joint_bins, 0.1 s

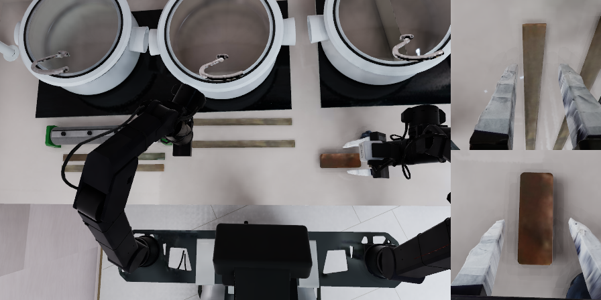R joints -5 104 -52 36 46 -98, 251 -234 52, -1 71 -70, 100 1 0, 64. L joints -26 113 -79 48 2 -116, 300 192 40, 0 0 -100, 100 0 0, 37. Camera 149 -2 851, 15 11 -98, 2 -99 -11

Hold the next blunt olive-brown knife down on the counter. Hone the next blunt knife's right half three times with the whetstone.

128 128 128 128 128 128 161 128 129 127 130 128 128 95
